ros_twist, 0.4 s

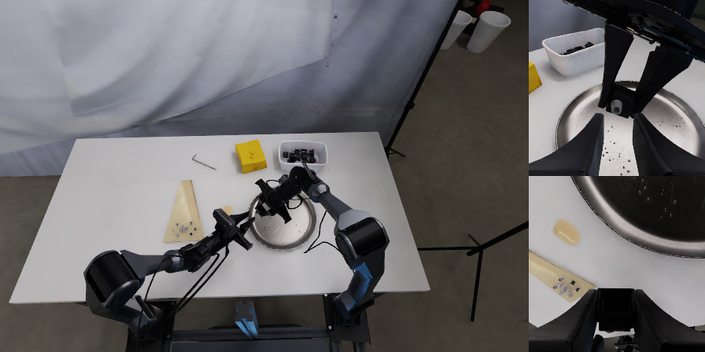R 304 -58 142, -2 54 -84, -77 -55 -33, 26. L 269 -11 158, 63 -72 -28, -75 -66 1, 21. Camera -117 -44 1026, 53 -3 -85, -6 -100 0

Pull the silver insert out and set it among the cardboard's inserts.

right_twist: {linear: {x: -0.001, y: 0.000, z: 0.001}, angular: {x: 0.00, y: 0.00, z: 0.00}}
right_gripper: {position: 0.000}
left_twist: {linear: {x: 0.035, y: -0.039, z: -0.022}, angular: {x: 0.00, y: 0.00, z: 0.02}}
left_gripper: {position: 0.021}
